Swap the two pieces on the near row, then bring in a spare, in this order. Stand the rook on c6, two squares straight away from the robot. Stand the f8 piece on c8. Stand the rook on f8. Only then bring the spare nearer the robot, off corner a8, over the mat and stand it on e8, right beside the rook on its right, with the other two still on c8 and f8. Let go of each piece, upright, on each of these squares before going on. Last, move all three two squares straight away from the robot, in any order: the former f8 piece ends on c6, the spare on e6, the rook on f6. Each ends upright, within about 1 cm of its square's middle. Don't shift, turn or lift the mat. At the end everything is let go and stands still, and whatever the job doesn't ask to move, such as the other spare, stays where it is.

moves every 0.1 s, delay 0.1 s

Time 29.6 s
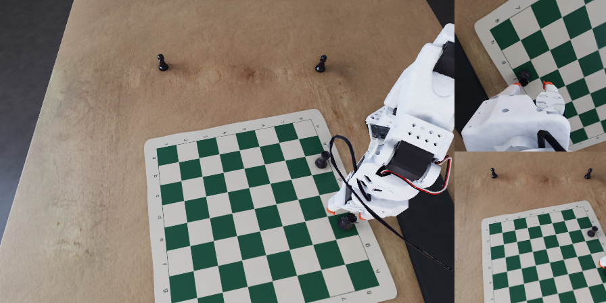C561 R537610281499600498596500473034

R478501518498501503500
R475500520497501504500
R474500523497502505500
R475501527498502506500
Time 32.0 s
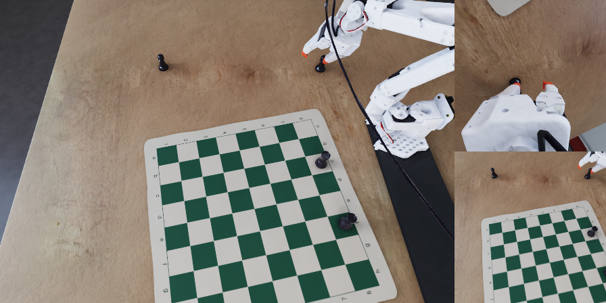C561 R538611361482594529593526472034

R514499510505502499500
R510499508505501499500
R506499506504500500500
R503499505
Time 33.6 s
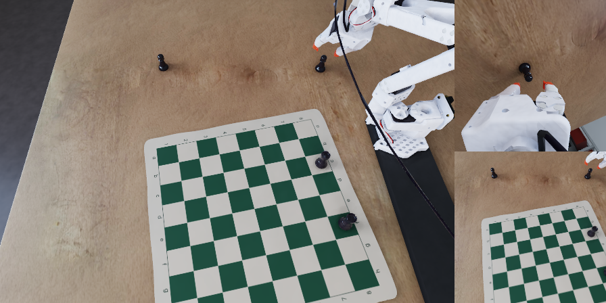C561 R544610365485593534593525472034

R501500497482500492500
R502500497481500491500
R502501496481500491500
R501505497489500495500
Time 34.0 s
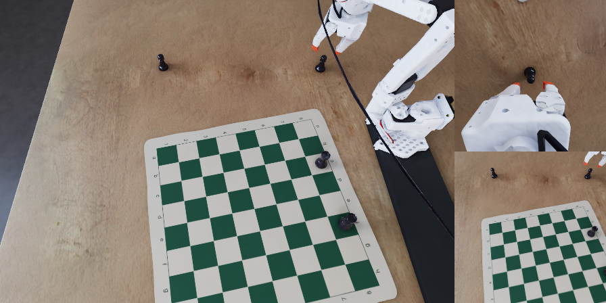C561 R544610365498600507595504468034

R501508497495500498500
R501511497497500499500
R501514498
R498515498498499499495
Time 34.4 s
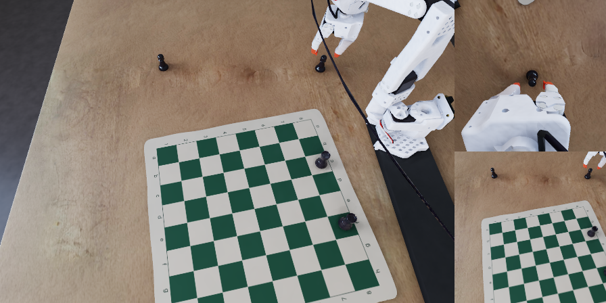C561 R544613365501600501595500468034

R496513499498499499495
R495507500499499500488
R494501501500499500490
R495500501500499500482
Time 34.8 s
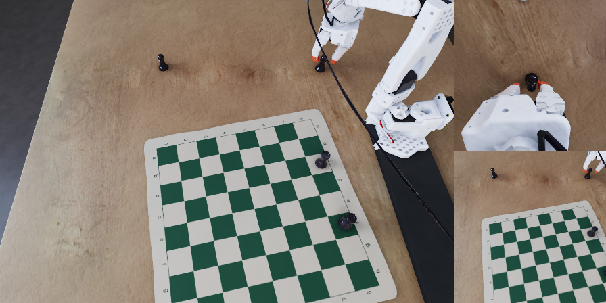C561 R544617365501600500595499469025

R497501499499500499486
R498501499499500500493
R498500499
R498500499
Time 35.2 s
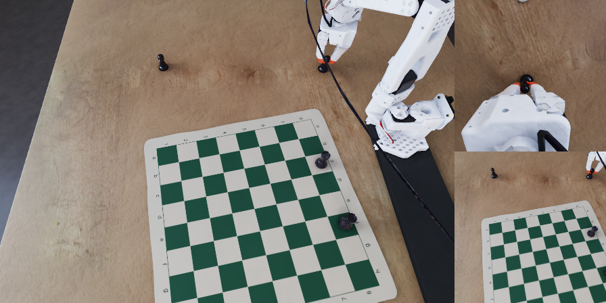C561 R543617365502600500595498469012

R498501498
R499495499
R500490500500500500500
R486478486
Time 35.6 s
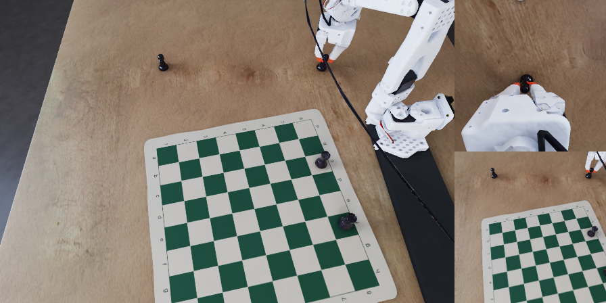C561 R542616365501600500595499470012

R472468471
R472470472
R480475477
R490486487
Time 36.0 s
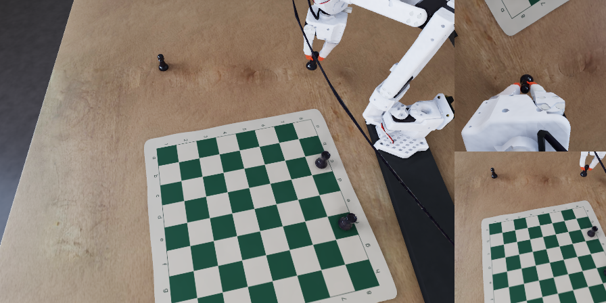C561 R533606356501600500595499469012

R498495496
R502498498
R502498498
R501499498
R501499498
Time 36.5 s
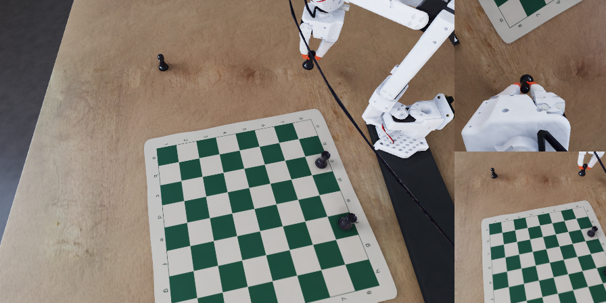C561 R531604354501600501595499470012

hold
hold
hold
hold
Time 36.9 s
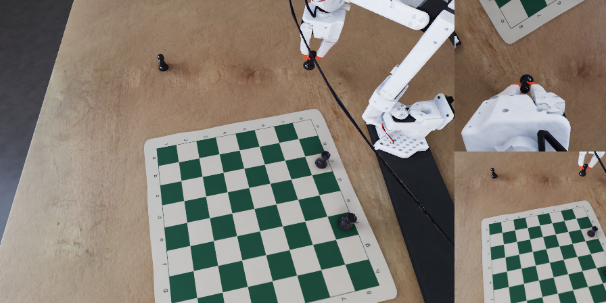C561 R531603354501600500595499469012

hold
R499500499
R496500496
R493501491
R489502486
R487503482
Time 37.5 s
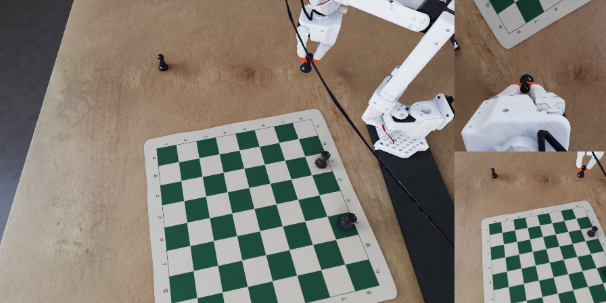C561 R529603351501600501595499469012

R485504478
R485505474
R486505470
R486505467
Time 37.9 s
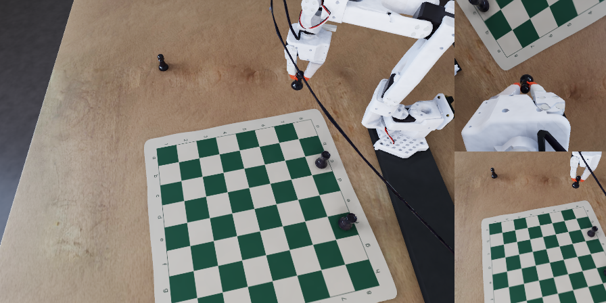C561 R524604340503600500595497469012

R488505464501499503500
R491505462501499503500
R495506460
R499506460
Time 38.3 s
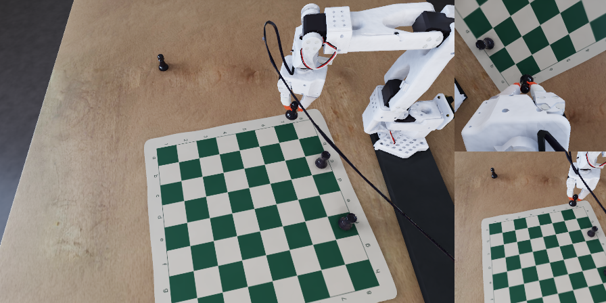C561 R520606324502600501595498469012

R503505461
R507505462
R510505464
R512505467
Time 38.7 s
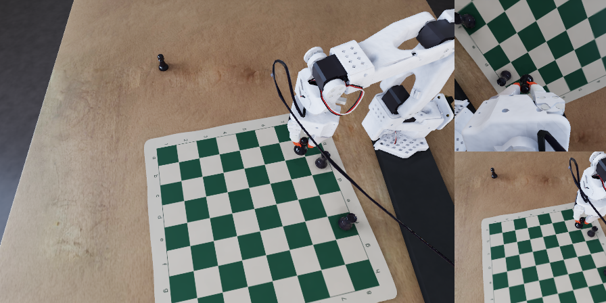C561 R523608310502600501595498469012

R514505470
R515505474
R514504478499499502500
R513503481
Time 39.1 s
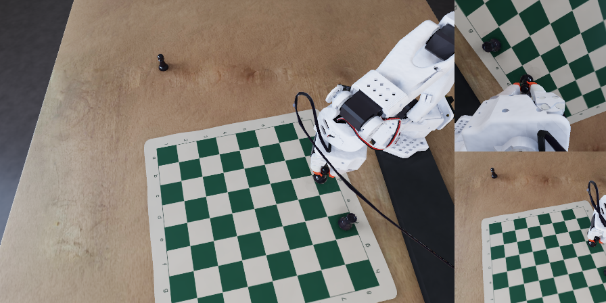C561 R530609296502600502595498469012

R511503485
R507503490
R503502493
R500501496
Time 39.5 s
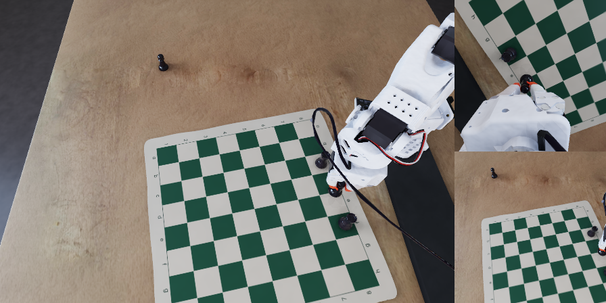C561 R535610291502600502595498470012

R499501497
R498501498
R498501498
R498501498
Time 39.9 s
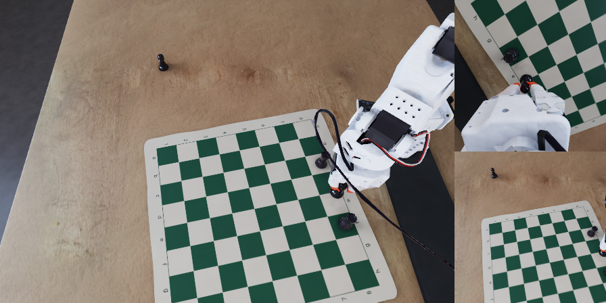C561 R535610291502600502595498470012

R498501498
R499501499
hold
hold
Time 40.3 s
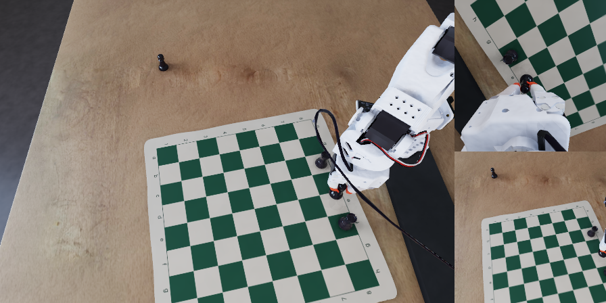C561 R535610291501600501595499470012

hold
R502505498
R504509496501500499500
R503507498
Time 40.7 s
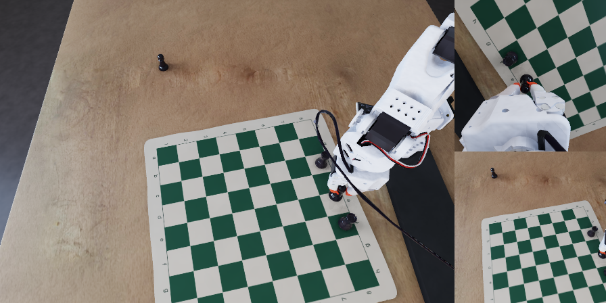C561 R535611290500600499595500470012

R502508499
R502510499
R502508500
R501506501
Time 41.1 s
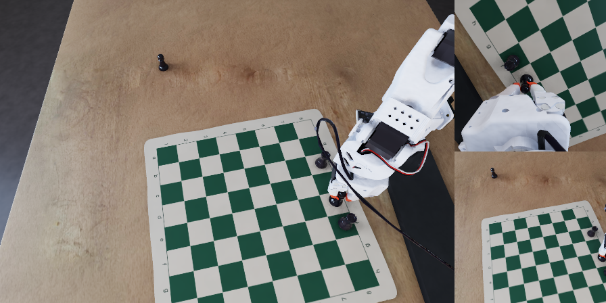C561 R536614289500600500595500470012

R501507501
R501504500500500500504
hold
R502500499500500500510
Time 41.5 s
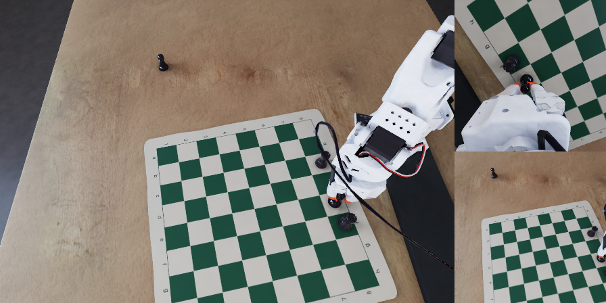C561 R536615289500600500595500470013

R503501499500500500508
R503497499500500500517
R503492497500500500513
R503484498500500500508
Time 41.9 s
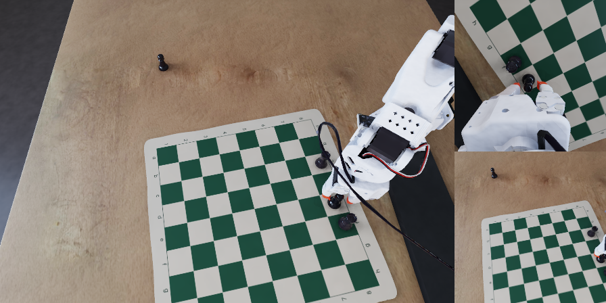C561 R537615288500600499595500470029

R503478500
R502486501
R501496501
R501499502
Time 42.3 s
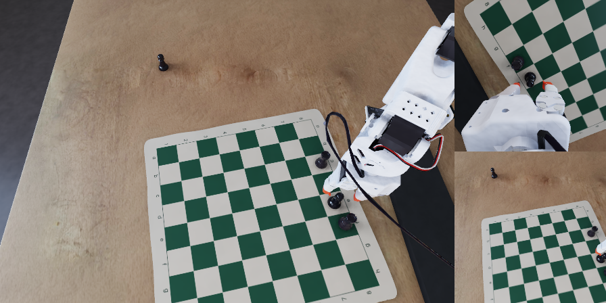C561 R537610287499600498595500470034

R502499502
R502499503502500498500
R502499503502500498500
hold
hold
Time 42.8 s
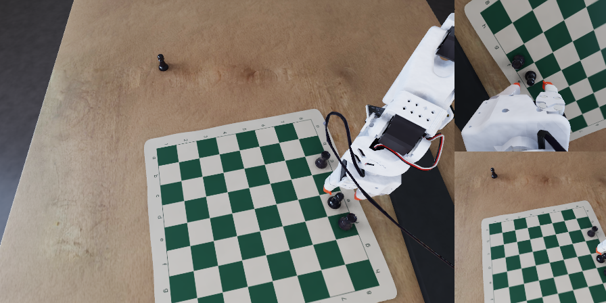C561 R537609288500600499595500470034

hold
R503502492499501500500
R509506475496502502500
R512508472495502502500
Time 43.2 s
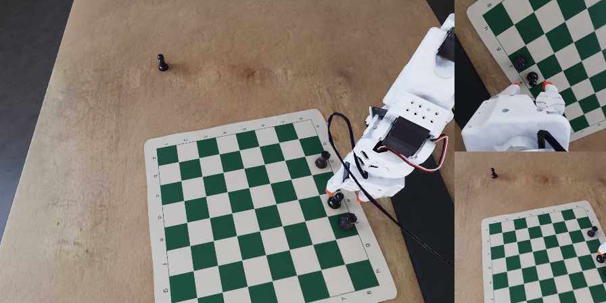C561 R539609286500600499595500468034

R505504484496501502500
R500502494
R499501496
R499501497
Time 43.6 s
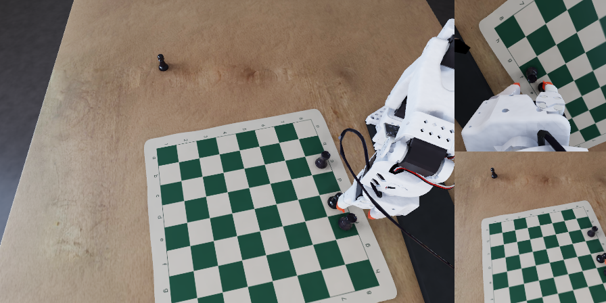C561 R542611281499600497594500467034

R499501497
R499501497
R499501498
hold
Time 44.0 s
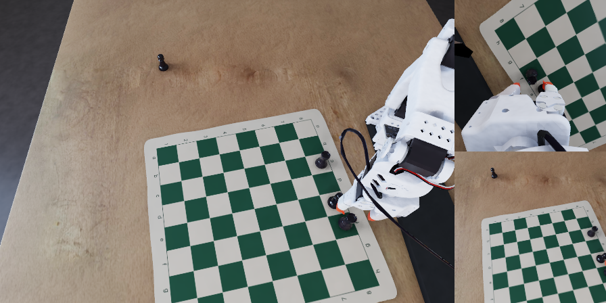C561 R541611280498600495594500467034

hold
hold
R500502501504500498500
R501505502507500496500
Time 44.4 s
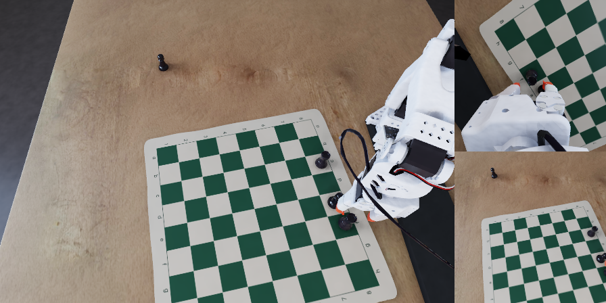C561 R541611280498600496594500467034

R501509502505500497500
R502512504504500498500
R502508504
R499508503501501500496
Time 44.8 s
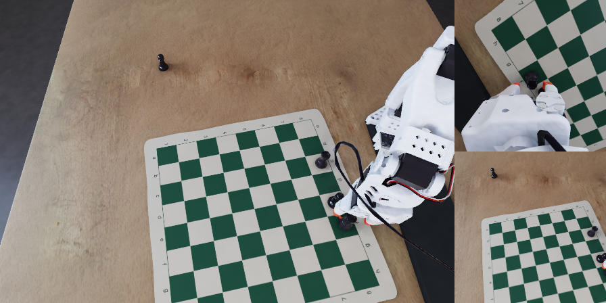C561 R541614280501600500594499467034

R496511502
R494507502500501500488
R493500501499501501490
R494498500499501501482
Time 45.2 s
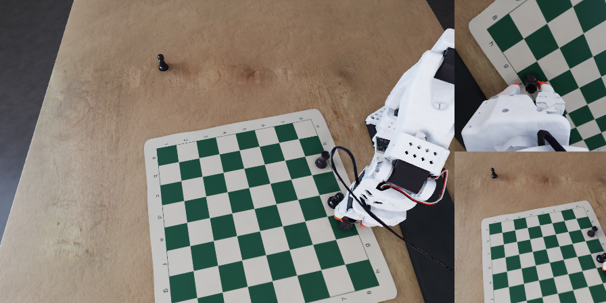C561 R541617280501600500594499466025

R497499501500500500486
R498500502500500500492
R498500502
R498500501
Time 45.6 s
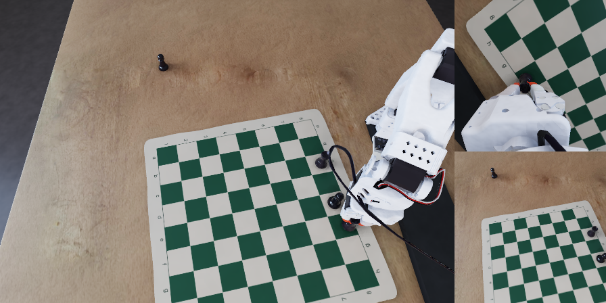C561 R540617280501600500594499466012

R498499501
R499494501
R499489501
R491485499501500499500
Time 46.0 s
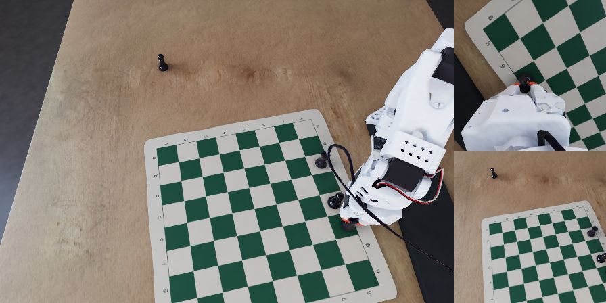C561 R540617280500600500594499465012

R483484499
R482487499
R486488499
R493494501
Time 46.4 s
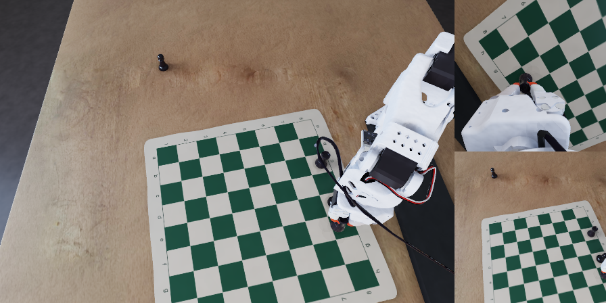C561 R533610278499600498594500465012

R499499502
R502500503
R502500503
R502500503
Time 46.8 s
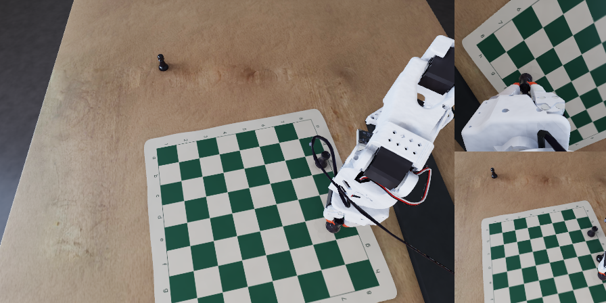C561 R531609278499600498594500465012

R502500503
R501500502
hold
hold
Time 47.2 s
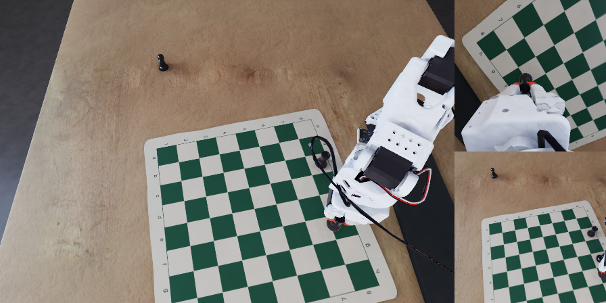C561 R532609279500600500594500465012

hold
R495501499
R490503498
R489503498
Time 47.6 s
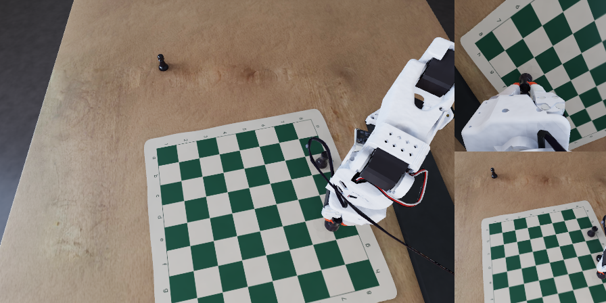C561 R530610278501600500594499465012

R490503498
R490503498
R489503498
R489504498
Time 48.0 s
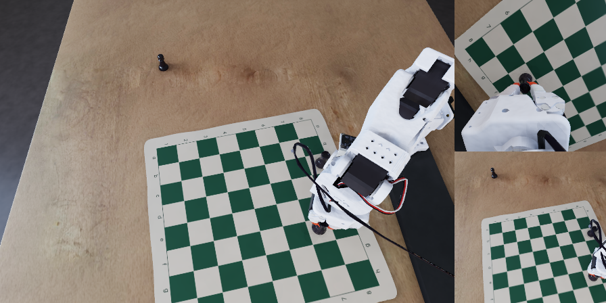C561 R526611278501600500594499465012

R490505498
R491506498
R491506499
R491508498
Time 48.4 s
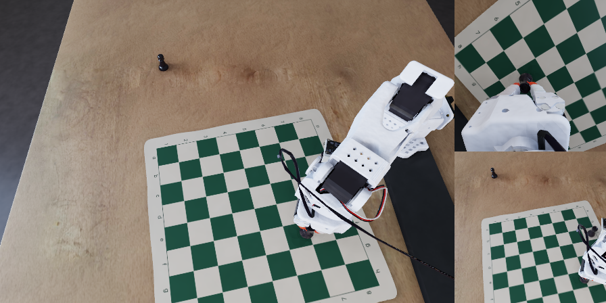C561 R521613277501600500594499465012

R492508497499500501500
R496505499
R499505500500500500500
R500508500
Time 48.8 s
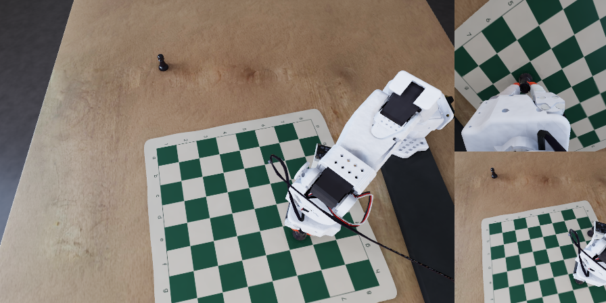C561 R519616277502600501594499465012

R501504499499500501504
R500500496
R500499495498499502510
R500498495498499502508
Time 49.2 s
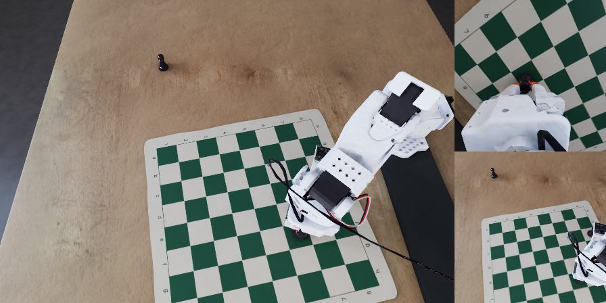C561 R520617277503600503594498465016

R502495496498500502517
R504493496498500502514
R503484494497499503508
R501476493496499503500
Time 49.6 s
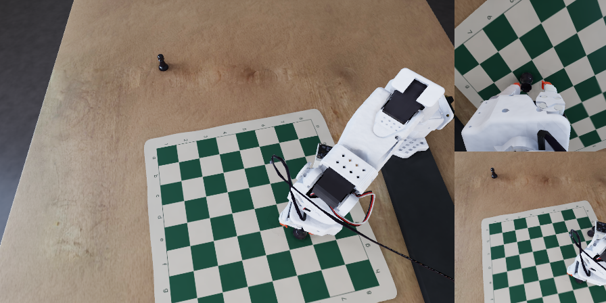C561 R520615277502600501594499466033

R500484496498500502500
R500494496
R501498497
R502498498
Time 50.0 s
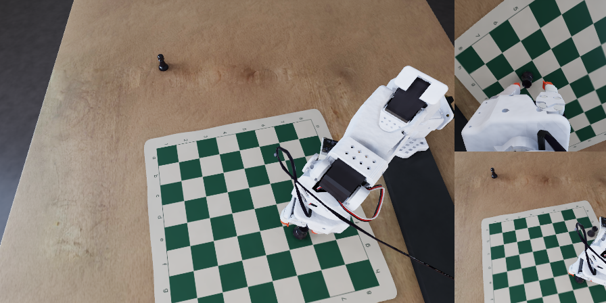C561 R520611276500600499594500466034

R502499498
R502500498
R501500499
R501499499
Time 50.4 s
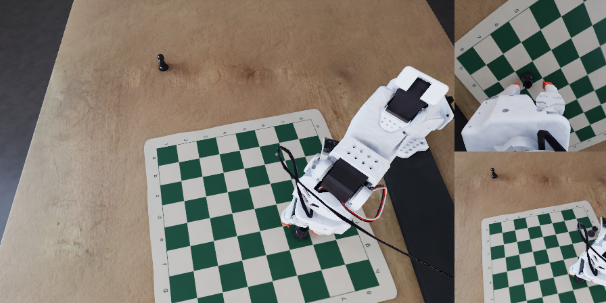C561 R520610276499600499594500466034

hold
hold
R503499501
R506497503
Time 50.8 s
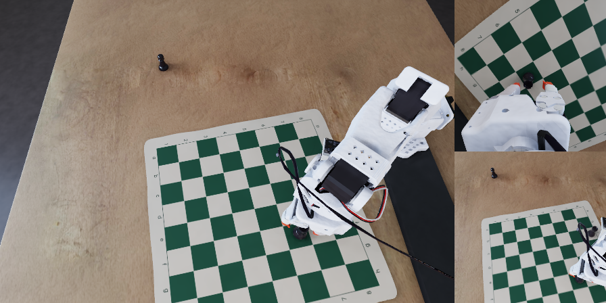C561 R521610276499600499594500466034

R507496504
R509496505499499501500
R510496505
R512497507499498501500
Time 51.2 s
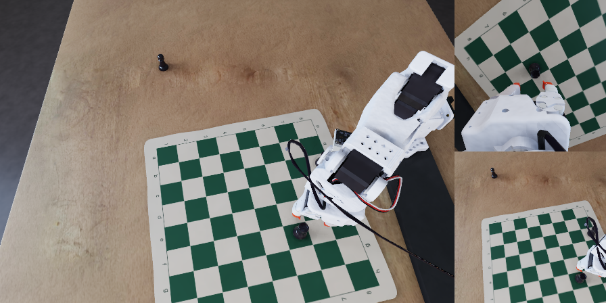C561 R525609279501600501594499467034

R513498508
R514500509
R515501510499499501500
R514502511
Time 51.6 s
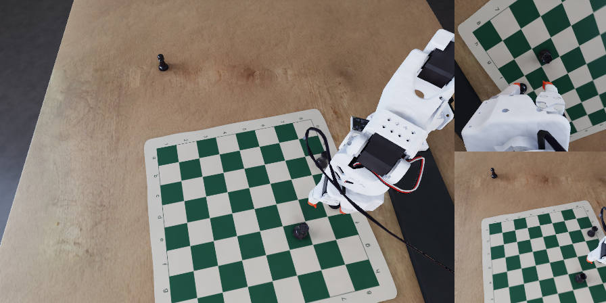C561 R531608283502600502595499469034

R512503510498498501500
R511503509
R509504507
R506503504
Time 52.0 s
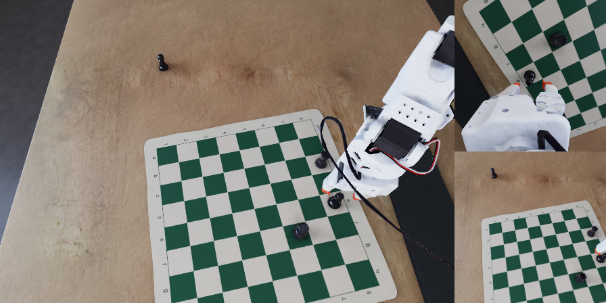C561 R537609288502600502595498470034

R503502502
hold
R499500498
R498500497
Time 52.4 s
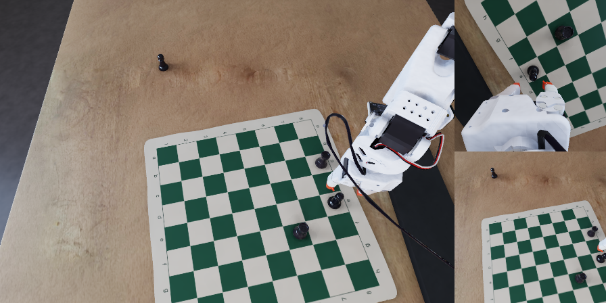C561 R539610290502600502596498470034

R498500497
R498500497
R498500497
R499500498
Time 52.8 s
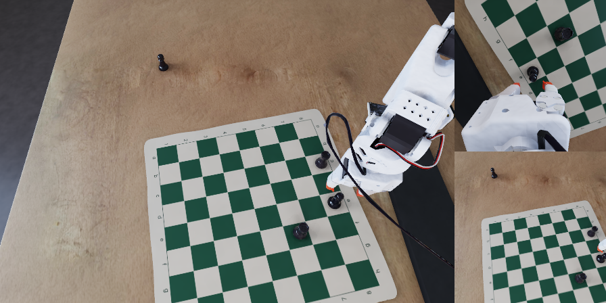C561 R539610289502600501596499471034

hold
hold
hold
hold
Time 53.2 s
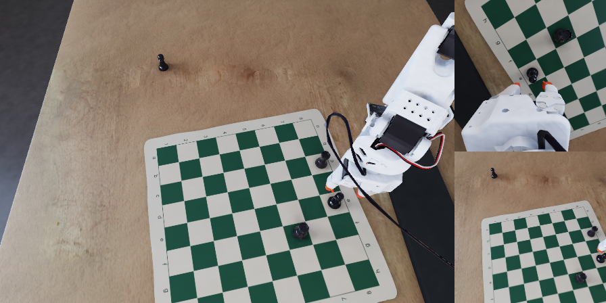C561 R539610289501600500596499471034

R499503501501500499500
R499506502
R499510502
R500514502
R499514503501501499496
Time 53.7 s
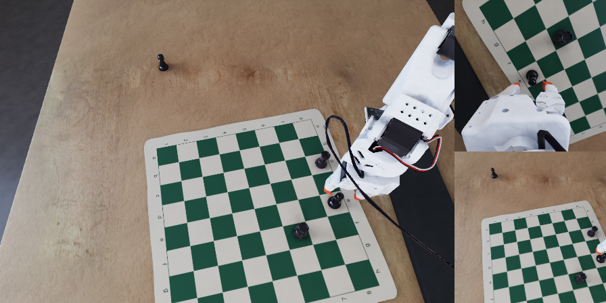C561 R538612289500600499596500471034

R498513503
R495507502500501500488
R493502502500501500490
R495500501500500500482
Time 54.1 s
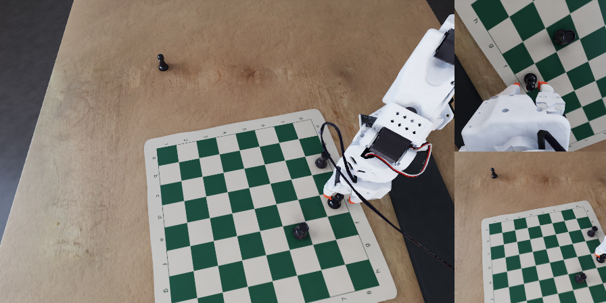C561 R537616289500600499595500470025

R498501501501500500486
R499501501501501499492
R499501502
R499501502
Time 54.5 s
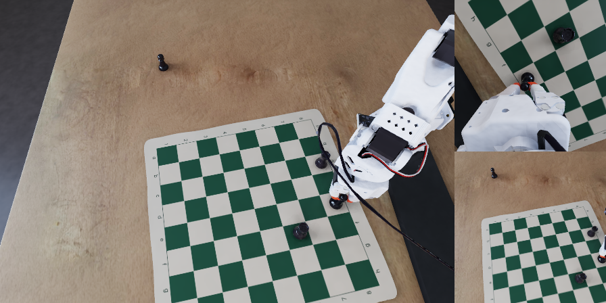C561 R537616289501600500595499470012

hold
R500495502501500499505
R500490502
R492486500
